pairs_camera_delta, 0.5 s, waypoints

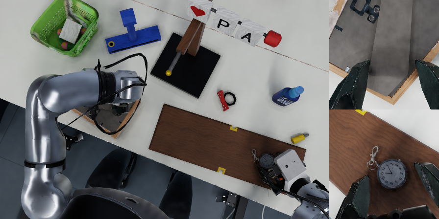R 270 135 795, -34 -40 85, 85 -52 10, 60. L -126 -22 815, -25 18 95, -4 -98 18, 52. Camera 833, 0 -19 -98

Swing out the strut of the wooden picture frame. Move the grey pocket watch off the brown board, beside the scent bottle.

R: position x=-3 y=+0 z=+9 rotation rx=-0.4 ry=-0.2 rz=-1.8 grip=-27 | L: position x=-1 y=+3 z=+1 rotation rx=-1.1 ry=-0.2 rz=-0.5 grip=-26
